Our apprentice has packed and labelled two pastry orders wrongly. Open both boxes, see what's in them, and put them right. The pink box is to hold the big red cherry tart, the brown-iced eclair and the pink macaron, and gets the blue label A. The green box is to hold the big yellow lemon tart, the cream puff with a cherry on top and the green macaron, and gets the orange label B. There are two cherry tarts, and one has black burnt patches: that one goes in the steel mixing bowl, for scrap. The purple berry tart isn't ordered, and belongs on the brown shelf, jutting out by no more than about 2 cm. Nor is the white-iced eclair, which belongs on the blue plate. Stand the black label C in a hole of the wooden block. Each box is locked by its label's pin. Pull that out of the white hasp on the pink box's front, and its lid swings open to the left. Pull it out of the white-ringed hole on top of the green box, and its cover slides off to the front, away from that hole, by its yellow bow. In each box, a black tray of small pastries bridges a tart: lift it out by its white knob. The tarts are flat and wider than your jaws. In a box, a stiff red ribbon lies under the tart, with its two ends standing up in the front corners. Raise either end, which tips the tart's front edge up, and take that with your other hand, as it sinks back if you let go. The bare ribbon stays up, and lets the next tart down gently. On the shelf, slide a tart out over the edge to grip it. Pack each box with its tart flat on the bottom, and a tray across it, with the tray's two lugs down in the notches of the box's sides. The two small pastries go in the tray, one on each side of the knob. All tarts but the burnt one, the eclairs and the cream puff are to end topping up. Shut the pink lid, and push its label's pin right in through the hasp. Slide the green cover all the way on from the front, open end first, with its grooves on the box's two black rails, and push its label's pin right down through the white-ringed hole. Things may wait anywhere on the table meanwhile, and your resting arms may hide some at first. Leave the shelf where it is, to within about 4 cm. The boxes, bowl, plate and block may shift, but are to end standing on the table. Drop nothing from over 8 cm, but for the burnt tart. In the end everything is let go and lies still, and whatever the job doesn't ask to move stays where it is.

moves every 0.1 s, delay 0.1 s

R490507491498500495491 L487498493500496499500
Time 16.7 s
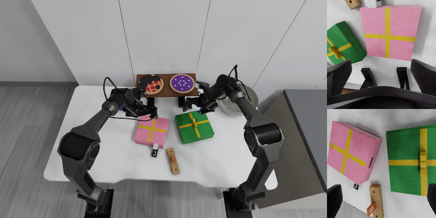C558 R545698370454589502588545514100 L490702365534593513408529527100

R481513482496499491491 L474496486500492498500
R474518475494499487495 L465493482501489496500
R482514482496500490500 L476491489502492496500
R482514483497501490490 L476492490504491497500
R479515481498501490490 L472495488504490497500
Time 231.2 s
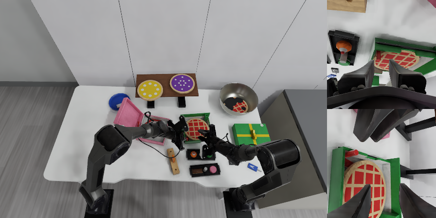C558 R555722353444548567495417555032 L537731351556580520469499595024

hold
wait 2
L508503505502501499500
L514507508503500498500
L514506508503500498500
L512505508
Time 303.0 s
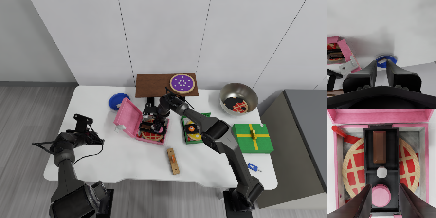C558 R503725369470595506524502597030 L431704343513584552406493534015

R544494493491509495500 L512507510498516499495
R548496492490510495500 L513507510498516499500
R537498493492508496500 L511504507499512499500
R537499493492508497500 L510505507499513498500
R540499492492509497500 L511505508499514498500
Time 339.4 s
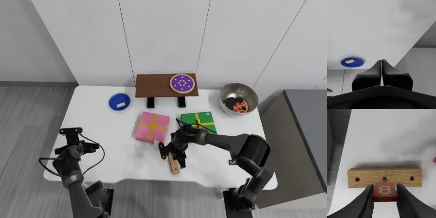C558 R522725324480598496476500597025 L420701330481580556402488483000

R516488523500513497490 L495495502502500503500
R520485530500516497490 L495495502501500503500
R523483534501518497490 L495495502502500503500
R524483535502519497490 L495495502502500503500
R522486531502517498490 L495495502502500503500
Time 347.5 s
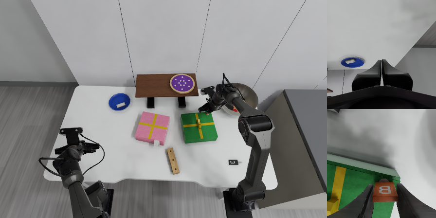C558 R573726389492598519594501535025 L420701330481580556402488484000

R500503500 L495495502502500503500
R500503500 L496495502502499503500
R500503500 L496495502502499503500
R500502500 L495495502502499502500
R500502500 L495494503502500503500
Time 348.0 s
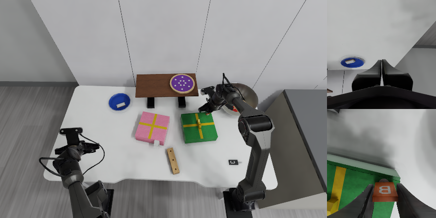C558 R573726389492598519594501535025 L420702330481580556402488484000

R500502500 L495494502502500503500
R500502500 L495494502502500503500
R500502500 L495494502502500503500
R500502500 L495495503502500503500
R500502500 L496494503502500503500
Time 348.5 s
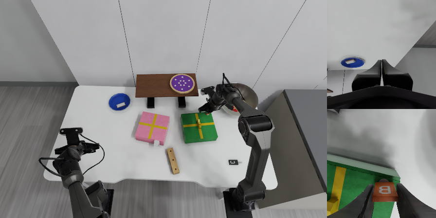C558 R573726389492598519594501535025 L420701330481580556402488484000

R500502500500500500520 L495494503502499503500
R500502500500500500520 L495494502502499503500
R500502500500500500516 L495494502502499503500
R500496499 L495494503502500503500
R500493500 L495494503502500503500
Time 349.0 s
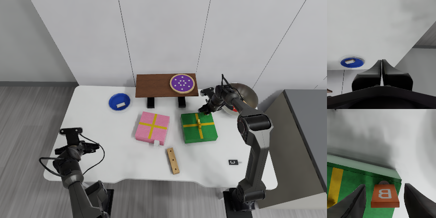C558 R573729389492598518594501535044 L420702330481580556402488483000

R500492500 L495494503502500503500
R500492500 L495494503502500503500
R503477497 L495494503502500503500
R506461495 L495494503502500503500
R510457486499507501500 L495494503502500503500
R512460478497513502500 L495494503502500503500
R514473476496520504500 L495494502502500503500
R516484476496523504500 L496495502502500502500
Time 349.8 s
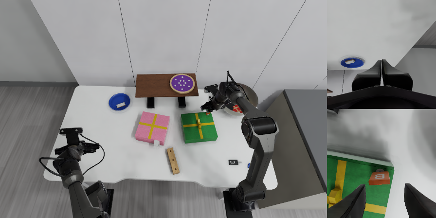C558 R577719384493598518598504521044 L420701330480580556402487484000

R516491475495524504500 L497495502
R515493474495524504500 L497495503
R515493474496524504500 L498496502
R515494475496524504500 L498496502
R516494477497524503500 L498496502
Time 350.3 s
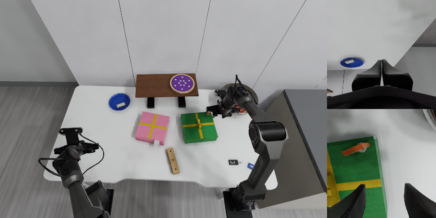C558 R583720374494599511599507491044 L419701330480580557402486484000

R518495478498524502500 L498496502
R517496477498525501500 L499496502
R517496478498525501500 L499496502
R516497478498525501500 L499496502
R518497478498524501500 L498497502
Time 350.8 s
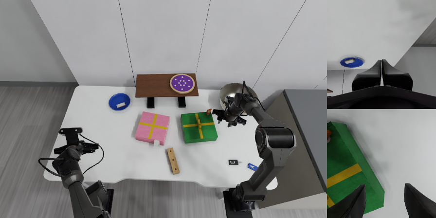C558 R589722364495600507590508457044 L419701330480580557402486484000

R518497478499524500500 L498497502
R518498478499524500500 L498496502
R517498478499524500500 L498496502
R517499478499524499500 L498497502
R517499477499524499500 L498497502
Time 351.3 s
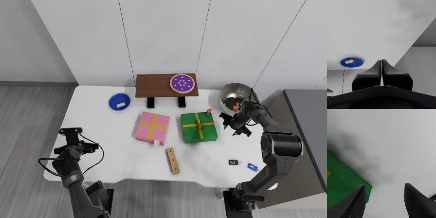C558 R595725355496600504570505429044 L419701330480580557402486484000

R518500477499524499500 L498497502
R518500477499524499500 L498497502
R518500478500524498500 L498497502
R518500478500524498500 L498497502
R518501478500524498500 L498497501
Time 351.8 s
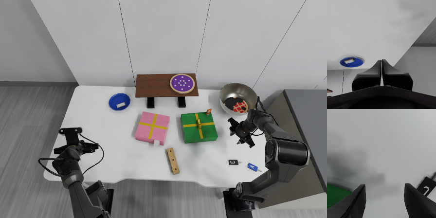C558 R602727345498600501542502409044 L419701331479580557402486484000

R518501477500524498500 L499497501
R517502477500524497500
R517502478500524497500
R517502478500524497500
R518503477500524497500
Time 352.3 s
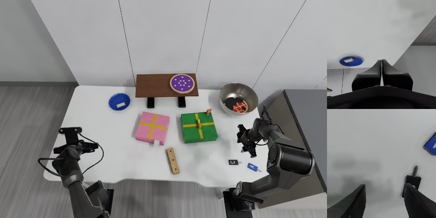C558 R608731336501600499509499400044 L419700331479579557402486484000

R517503477501524496500
R517504477501524496500
R517504477501524496500
R517504478501523496500
R515504480501521496500
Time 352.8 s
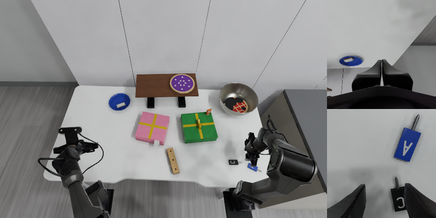C558 R614734327504600497474498403044 L419700331479579558402486484000

R512502484501516496500
R511501487501513497500
R509500489501511497500
R508500491501509498500
R507499491500508498500
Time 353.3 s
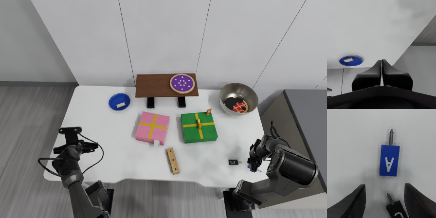C558 R618737322507600496455500411044 L419700331479579558402486484000

R507499492500507498500
R506499492500507498500
R502499495500504498500
R499499497500501499500
R498498498
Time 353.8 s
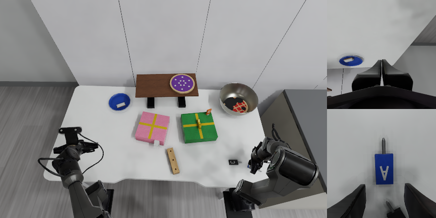C558 R619738320507600496449500414044 L419700331479579558402486484000

R499497499
R499497499
R500497499
R500497499
R500497499
R500497499
R499497499
R500497499
R500498499
R500498499
R500498499
R500498499
R501507498
R502514497
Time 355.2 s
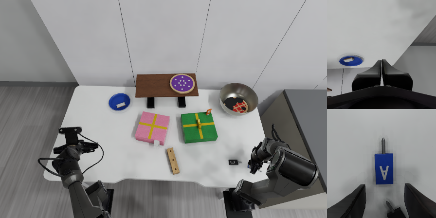C558 R619739320508600496449500414044 L419700331479579557402486484000

R503517497499499500500
R502516498
R502514498
R502511498
R501510498
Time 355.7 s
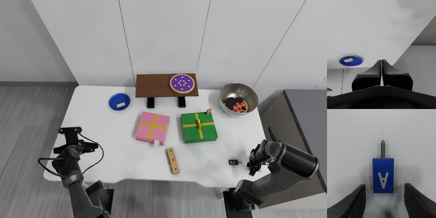C558 R620744319508600496451500413044 L419700331479579557402486484000

R501510498
R501510498
R501507498
R500503500
R499500501500500500500
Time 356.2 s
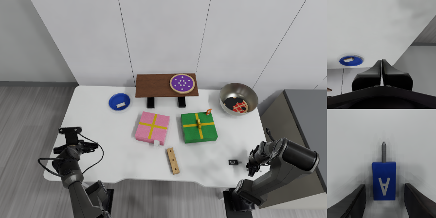C558 R620746319508600496451500413044 L419700331479579557402486484000

hold
hold
R499501500500500500460
R499501500500500500460
R499498500501500500472
R499498500501500500476
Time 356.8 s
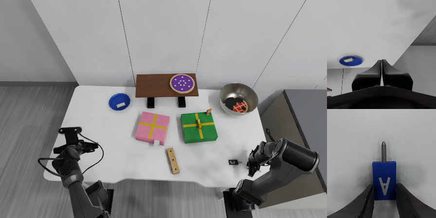C558 R620746319508600495450500413025 L419700331479579557402486484000

R499498500500500500476
R500499500500500500476
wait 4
R499485502
R499470503
R484469502496492502490
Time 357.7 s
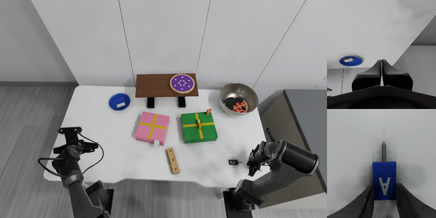C558 R620742320509600498451503413025 L419700331479579557402486484000

R470476500492485505490
R474487498493488505490
R471492497492487505490
R465495498490484505490
R458494499489480505490
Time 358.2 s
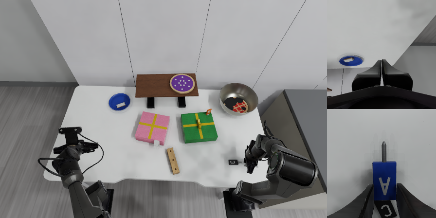C558 R609736320505599489469492405025 L419700331479579557402486484000

R457494499490479505490
R457494498490478505490
R456495497490478505490
R456495497491478504490
R455495497491478504490
